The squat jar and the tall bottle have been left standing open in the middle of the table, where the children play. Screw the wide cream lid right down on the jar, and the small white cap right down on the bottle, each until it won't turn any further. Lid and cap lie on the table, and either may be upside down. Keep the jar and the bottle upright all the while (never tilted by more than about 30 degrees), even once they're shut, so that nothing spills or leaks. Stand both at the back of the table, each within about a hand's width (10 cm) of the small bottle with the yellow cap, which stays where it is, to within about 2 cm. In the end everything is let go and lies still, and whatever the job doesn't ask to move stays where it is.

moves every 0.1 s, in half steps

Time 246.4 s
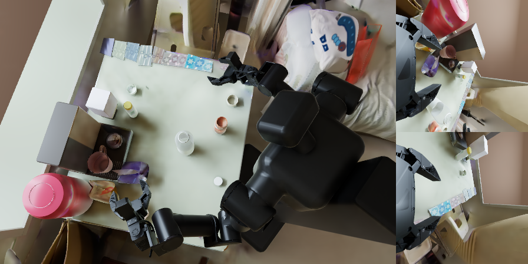C576 R514820413430557543552500585103e628781336 L430786272464556574590500544103e531782232

R503486492513492499469 L519526507497510501469
R505472484525484497469 L540554516493518500469
R510460470539474494474e584472540 L562592521489526495474e553490451
R510452462548468493488e595460552 L578608527489534495489e554482435
R513452458550466492500 L595616511484534495500
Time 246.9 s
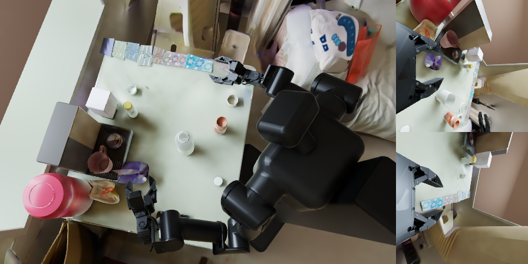C576 R516808409423544546535470589073e642775343 L443803278480561576597504523072e540779224

R511452457549468494500 L603608507484532495500
R513452458550468492500 L614594500487530494500e561466435
R512452460550468492500 L621584490489528495500e561456423
R513452461548468493500 L631578475486526496500
R513452461548468493500 L632570473489524495500
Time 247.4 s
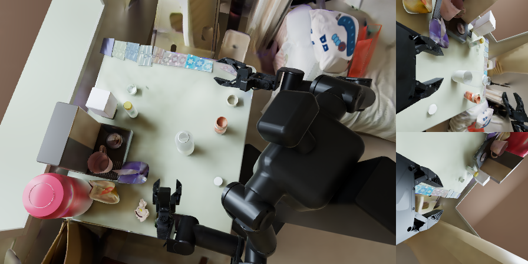C576 R518794399412529539508430571073e658761355 L471823277500569572600504496072e555771211

R512450463550468492500 L633560471491522496500e563440439
R513448465550468492500 L632554469491520496500e556428431
R513446465549468494500 L641554462489522495500
R513448465551468495500 L638550467491520496500
R513448465550468492500 L634552472492518495500e535432453
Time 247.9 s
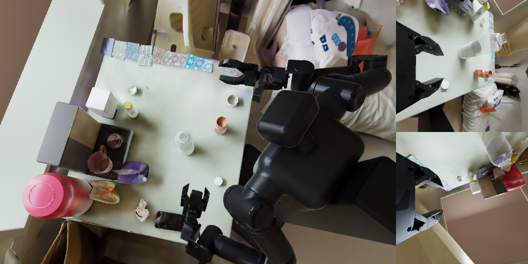C576 R521779390405519523489405529073e666744369 L503836271512574566597504478072e568757201

R513448465550468492500 L633558474492518495500e516432449
R512450467547470494500 L620564484492518495500
R511460472542474494500 L599566502493512496500
R509470479531480496500 L556552520498506496500e480498487
R507480485519486496500 L529540528e464504482
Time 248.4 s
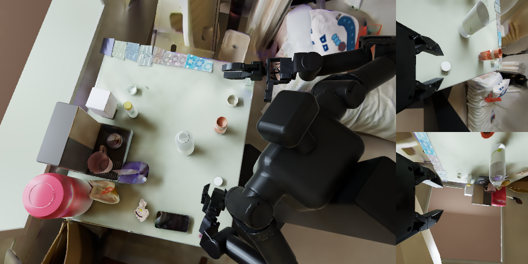C576 R523768383402517507482402490073e668729377 L525850272520576561595500468072e569750195

R504490493509494497500 L510524514
R501496498 L504508505
hold
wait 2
L504524517500500500491
L508544536500500500491
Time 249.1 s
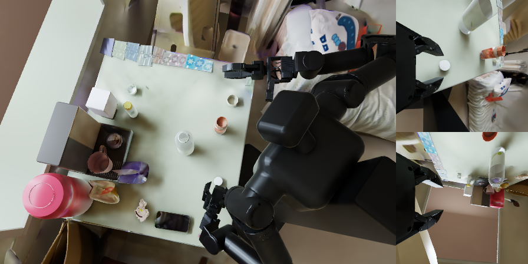C576 R524767383402518506481403487073e669728377 L526855275521577560594500467068e566753194

L507538540500498500493
L503528535e473518502
L503518521e468508491
L505512508
L502506504
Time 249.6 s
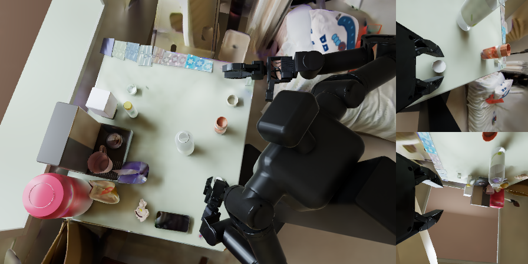C576 R524767383402518506481403487072e669728377 L527861281521577561595500468064e562757196

hold
hold
hold
R499500497510488506500 L500500500500500500460
R497500493520476510500 L500500500500500500460
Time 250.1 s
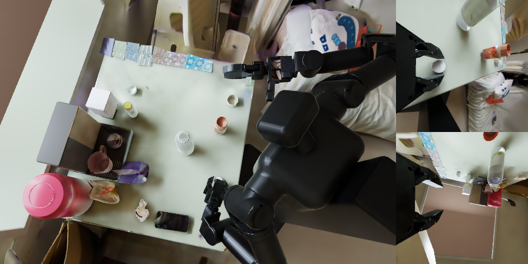C576 R524767382401514500486403482072e667726380 L527861281521577561595500468047e561756196

R495504497530464512500 L500500500500500500460
R493500493539454518500 L500500500500500500460e485496490
R493504496541452517500 L500470500500500500460e494480480
R494508494540452516500 L501438498500502500460
R494508494540452516500 L493406486502506501490
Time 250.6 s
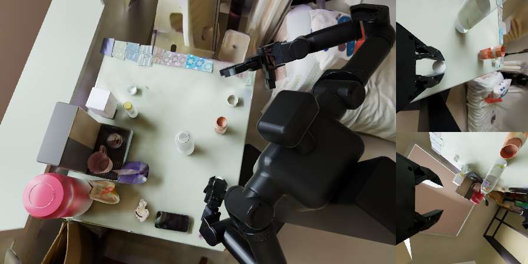C576 R522766379407503463517415451072e651712397 L527853280521577561594500467041e561752192

R497514486541452514500 L483390468500512500490
R496516483541450514500 L474390452500516500490
R497512486540450516500 L469394444499518502490
R493508488540452516500 L466398438499520502490
R493508488539452518500 L465398440501522503490
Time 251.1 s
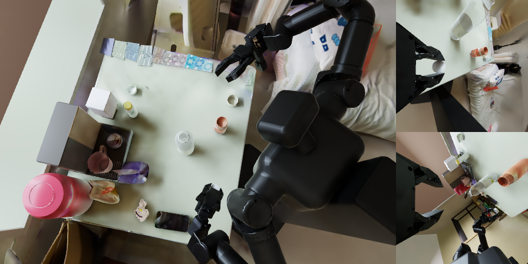C576 R522768375432510427555442440072e625699408 L520825268531576557588500453041e557738182

R492504490539452518500 L455398455499524502490
R492506490539452518500 L451394473499526502490
R491502492539452520500 L444400516500528504490e427508488
R491502492539452520500 L441410550501528503490e397528498
R492502490539452518500 L441422588504526505490
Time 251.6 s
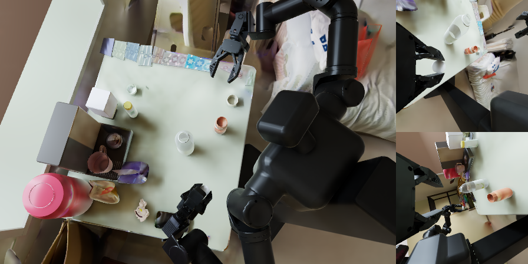C576 R522769372466531411587474458072e606695408 L507801268543576548576498435041e539735179

R492502490539452518500 L445438605503524507490
R491500492539452520500 L457450615502524504490
R488498492539452520500 L459458619502522504490
R489498491539452520500 L459466616502520504490e321468571
R489498491539450520500 L461470608502520504490e334440581
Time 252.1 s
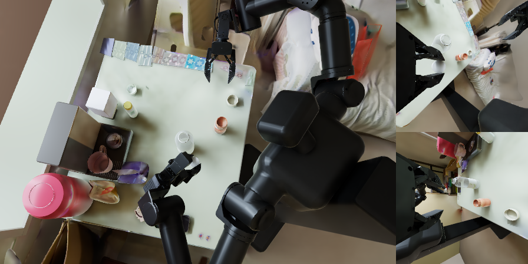C576 R521771370497559420600500497072e592689405 L498791297552575541564499423041e499736190

R489494495521472511500 L467480567500512504490
R489494495521474511500 L459484552498506506490
R498500499516480508500 L473486554500506504490
R488492492523472512500 L464474586502512504490e468590594
R493502496531462515500 L467478607506512502490e469602618
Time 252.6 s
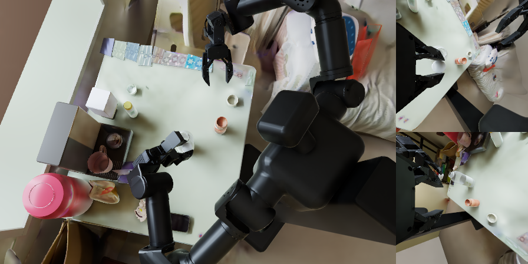C576 R520772369510575435597507523072e585684401 L490790312553578534556497418041e483740206

R489492488531458518500 L472484618509512501490
R493496493523470512500 L483508567504508500490
R493492493515480510500 L496526528
R495496497508490505500 L501524503
R496494495 L504510498
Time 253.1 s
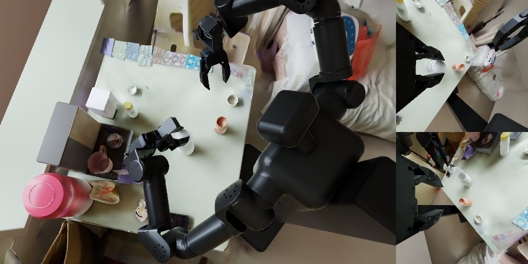C576 R519771368514585450589510544072e581678397 L487792323554577534553500415041e480749220

hold
hold
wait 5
L500512500
L500524500
L500528500
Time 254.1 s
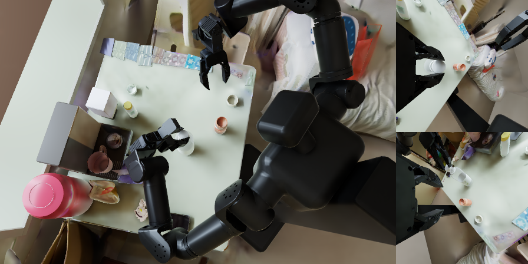C576 R519771368514585450589511544072e581677397 L487796323554577534553500415041e481750220

L502526501
L502518501
L502510501
L502504501
hold
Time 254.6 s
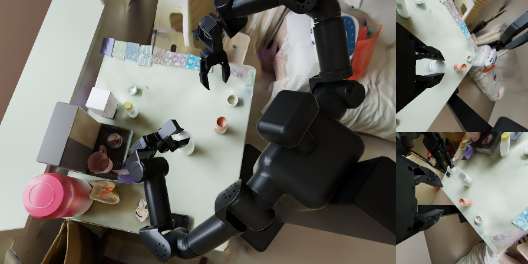C576 R519771368514585450589511544072e581677397 L487799323554577534553500415041e481751220

hold
hold
R500506504507502500500 L502500501500500500540
R497512508516504501500 L502500501500500500540
R499514509523506501500 L483474489500500500540
R500516512528506501500 L465450480500500500540
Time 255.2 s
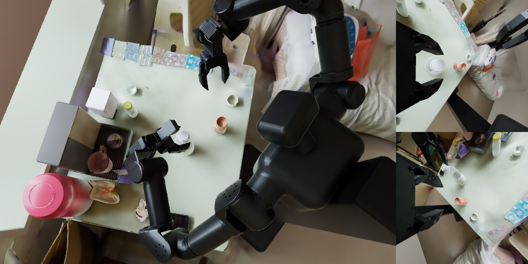C576 R518774369512591461591506541072e581672394 L486796322555576533553499415082e482751219

R502516516531504503500 L446490477515486488526
R504516517531504503500 L442542479527472472516
R507514519532504506500 L455592447529462459506
R509514523531502508500 L468600434533460457500
R513508525528498508500 L487596432524466459500
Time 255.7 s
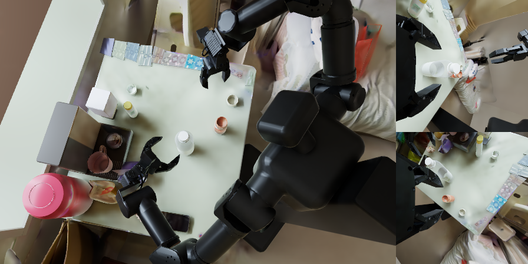C576 R518778374505599486592501539072e581661386 L474805315560550563570505429103e490754211

R511508524525498509500e518476488 L500576448523470465500
R510506518517500506500e517488499 L514546490512482482500
R507502504508500505500 L524532518502494494500
R502500504 L516506520
L505496510
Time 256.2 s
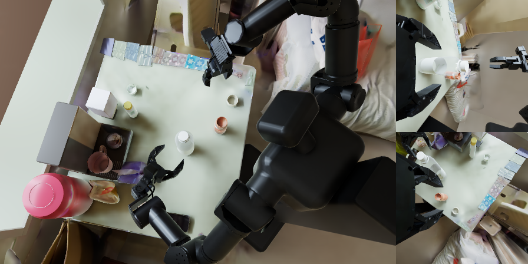C576 R520779378500600500592500540072e584657384 L477817311557534575580500439103e499763212

L498494503
L500496504
L500496504
L501496503
L501496503
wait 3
L515510521
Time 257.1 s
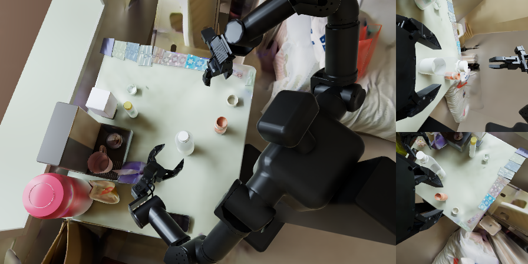C576 R520780378500600500592500540072e584657384 L477817312557534575580500440103e499763213

L534520543
L553526565
L561530575
L549520560
L532512539
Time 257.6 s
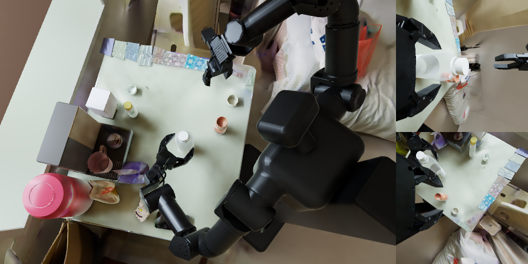C576 R520780378500600500592500540072e584657384 L489823327557534575580500439103e502768219

L516508522
L514508516
L506506506
L502502501
L500502500
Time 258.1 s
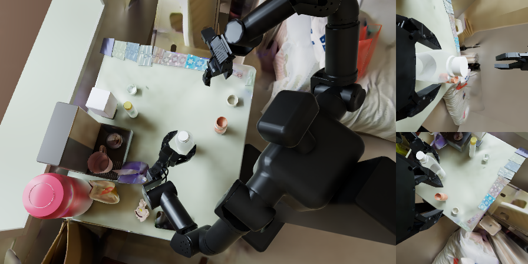C576 R520780378500600500592500540072e584657384 L491824329557534575579501439103e503770221

Le507506504
L500502500498500499460
R500502500 L502500501498500499460e497498498
L501500498500500500460
L499500497500500500460
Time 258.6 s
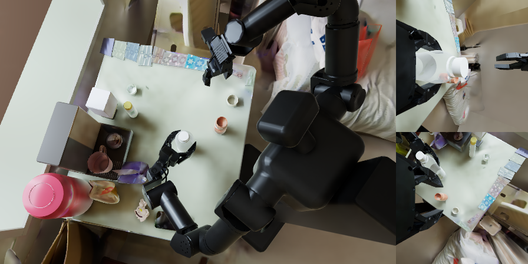C576 R520780378500600500592500540072e584657384 L491824329557534575579500439085e503770221

R500502500 L507482512500500500460
R500504500 L514462523500500500460
R500508500e503512514 L536462559
R501512498e502516516 L552476588
R502512494 L569480607503500499490
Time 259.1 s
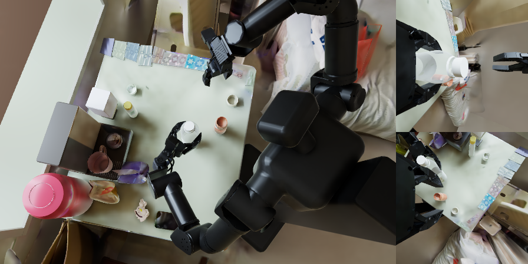C576 R520781378500600500592500540072e584659386 L498820342556536575580499440085e505772224

R500512496 L568478608
R499512497 L568482605e530532567
R499512497 L567484607506500499490e533532574
R499512497 L567480610507498497490
R501512498 L565488606
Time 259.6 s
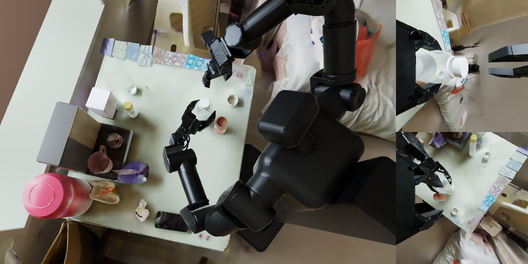C576 R520784378500600500592500540072e583661387 L515819368555535576581500441085e511778240

R500510500e500514512 L560488598
R500510500e501514513 L556488591503498499490
R499508494 L539490568
R500504496 L531490548
L513494525
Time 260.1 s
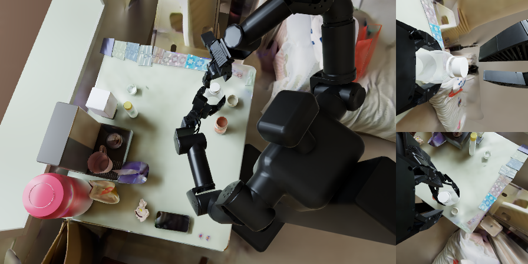C576 R520786378500600500592500540072e583662388 L525818384554535576582500442085e514780253

L505494510e490496505
L500498504e488496500
hold
hold
hold
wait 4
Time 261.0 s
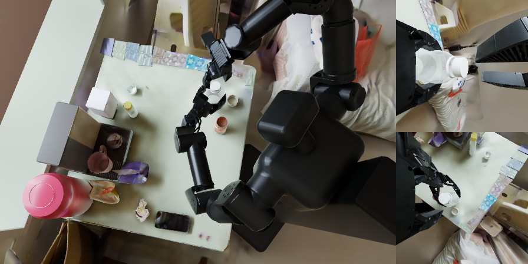C576 R520786378500600500592500540072e582663388 L525818385554534577581500442085e513780254

R500522500500500500490
R499542502500500500490
R503544499499500497492
R503536502
R502522501
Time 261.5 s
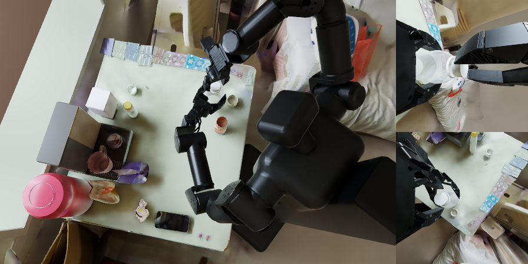C576 R519794378500600499592500540063e579667389 L525818385554534577582500442085e513780254

R503514502
R501508503e502510508
R501504503e503508509
hold
hold
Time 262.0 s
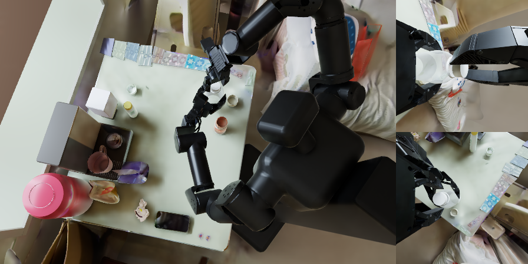C576 R519795378500600500592500540063e579668390 L525818385554534577582500442085e513780254

hold
hold
R502500501502500501460
R502500501502500501460
R500500500500500500460
R499500502500500500460
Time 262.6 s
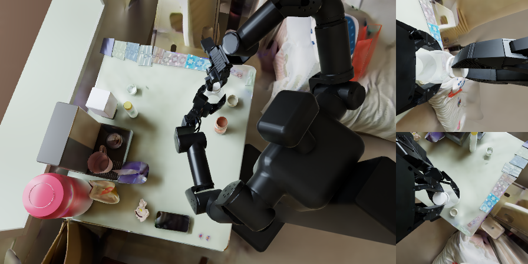C576 R519795378500600500592500540042e579668390 L525818385554534577582500442085e513780254

R502506501500500500460
R502512501500500500460
R502510501500518500490
R502508501501534498490 L502496501
R502504501501546498490 L502494501
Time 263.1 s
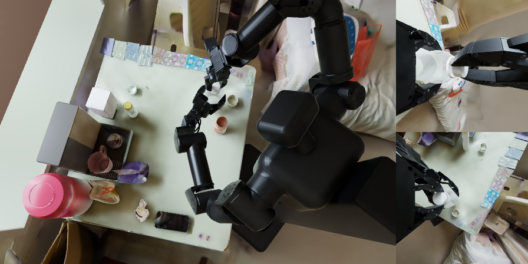C576 R519796378500600499597500523042e578669390 L525819385554535576582500442085e513780254

R502504501501554498490e498510506 L502494501
R502504501502556501490e496514507 L502494501
R502504501502558501490 L502494501
R502502501501556498490 L502494501
R499502502501556498490 L502496501
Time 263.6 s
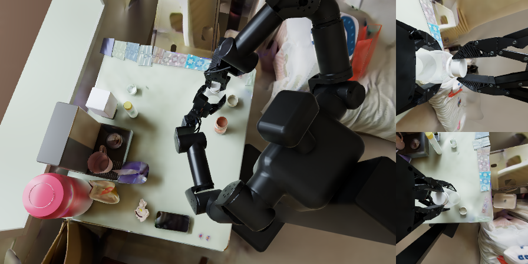C576 R520796378500600500595500469042e576672391 L525818385554534577581500442085e513780254

R499504502500556500490
R497502501500556500490
R497502501501556498490
R496502502503556499490 L498504499
R496502502502556501490 L498504499
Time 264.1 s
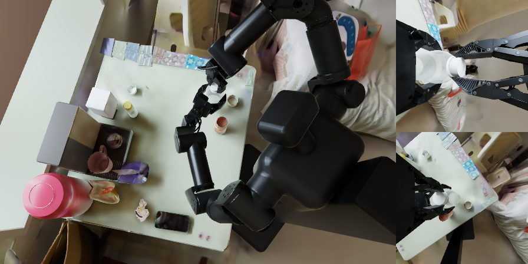C576 R520797378500600500565500424042e572676391 L526817385555534577581500442085e513780254

R497500501500556500490
R496500502500556500490
R496502502500556500490
R498502503500558500490
R498502503500558500490
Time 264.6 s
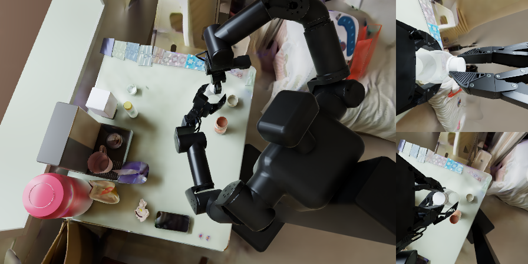C576 R519797378500600500515500401042e571679392 L525818385554534577582500442085e513780254

R498500503500556500490
R498500503500556500490
R500500504500558500490
R500498504500558500490
R500498504502558501490e524500515
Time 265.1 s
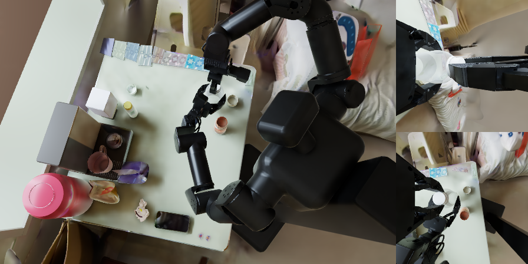C576 R519797378500600500462500407042e574678393 L525818385554534577582500442085e513780254

R500498504502558501490e527502517
R500498504500558500490
R501498503500558500490
R501498503500558500490
R502498501500558500490
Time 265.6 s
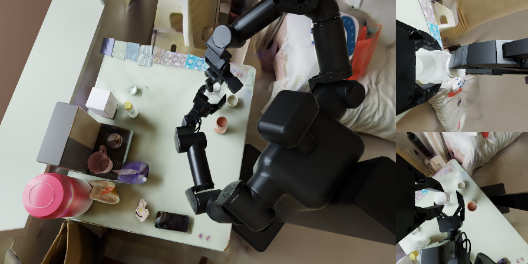C576 R519797379500600500419500441042e580677396 L526818385555534576581500442085e513780254

R503498499500558500490
R504498498500556500490
R504498498500556500490
R501498498500556500490
R501496498500548500490
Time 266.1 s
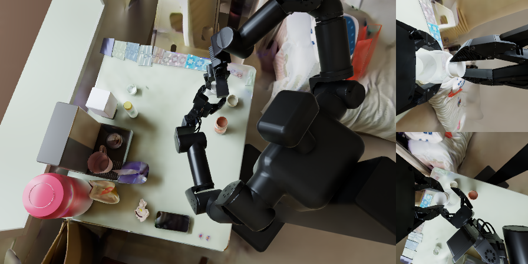C576 R519797379501600500401501486042e582676397 L526818385555534577581500442085e513780254

R501496498502538501490
R498498499501518503490
Re506506506
hold
hold
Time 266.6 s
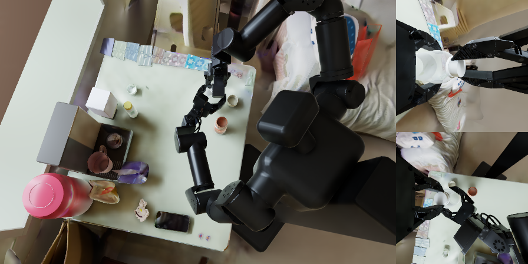C576 R519796379500600501400500502041e583676397 L525818386554534577582500442085e513780254

hold
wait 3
R499498497498500499540
R501498498498500499540 L498500499
R501470498500500500540
R502444504501500498526 Le481494497
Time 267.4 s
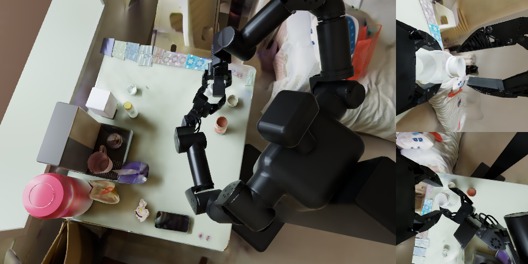C576 R520793378501600500400501502079e585675397 L525818385554534577582500442085e513779254

R501422506500490500512 L467498500500492500490e475492491
R508416505499482502505 L435500498499486502490
R521486511497464501500 L394496498500476500490
R534562514496448500500 L372496499502470501490
R551608514493448493500 L359498497500466500490
